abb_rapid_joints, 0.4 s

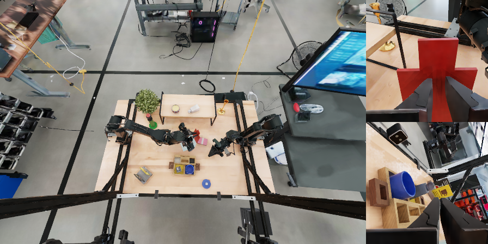R joints 7 86 5 75 -32 -71, -121 -159 129, -61 78 -13, 23 33 92, 0. L joints -8 105 69 11 -29 -13, -2 -64 192, 35 -85 -39, -92 -38 0, 10. Camera -302 11 1037, 42 1 -91, 1 -100 0
T_ROB_R: MoveAbsJ [6.7,86.3,4.6,75.0,-32.3,-70.5], vmax, fine, tool0;
T_ROB_R: g_MoveTo 0.0;
T_ROB_L: MoveAbsJ [-7.8,104.9,68.6,10.7,-28.6,-12.5], vmax, fine, tool0;
T_ROB_L: g_MoveTo 9.6;

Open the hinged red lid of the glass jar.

T_ROB_L: MoveAbsJ [-5.9,109.8,76.2,5.8,-26.6,-12.8], vmax, fine, tool0;
T_ROB_L: g_MoveTo 9.2;
